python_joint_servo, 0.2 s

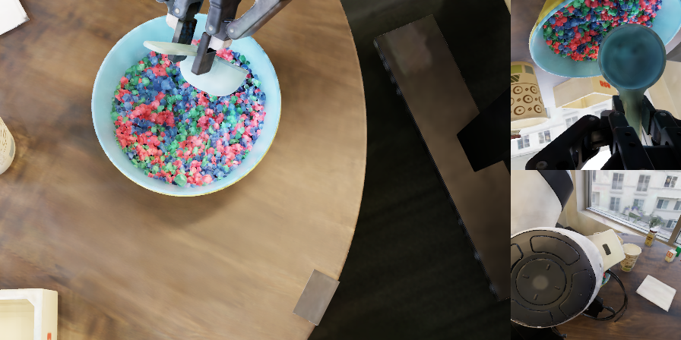R joints -7 -14 -7 -139 68 132 -93, 550 3 151, 53 60 -60, -61 76 23, 21. Camera 571 235 816, -6 -18 -98, -95 31 0
arm.servo_j([-0.125, -0.238, -0.114, -2.424, 1.185, 2.299, -1.628])
arm.gripper.move(0.021)

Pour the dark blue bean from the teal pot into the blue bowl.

arm.servo_j([-0.133, -0.204, -0.031, -2.335, 0.883, 2.329, -1.251])
arm.gripper.move(0.000)
